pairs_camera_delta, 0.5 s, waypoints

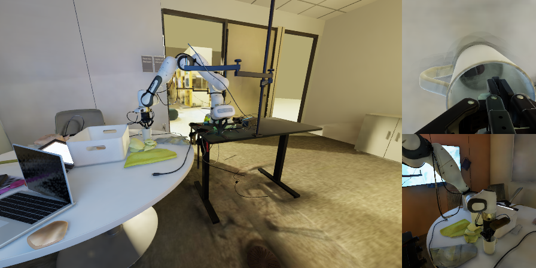R -490 -40 1322, 1 95 31, 95 -11 31, 8. Camera 445, 0 -96 -30

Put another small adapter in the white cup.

position x=-9 y=+9 z=+1 rotation rx=-0.9 ry=+0.2 rz=+0.3 grip=-7
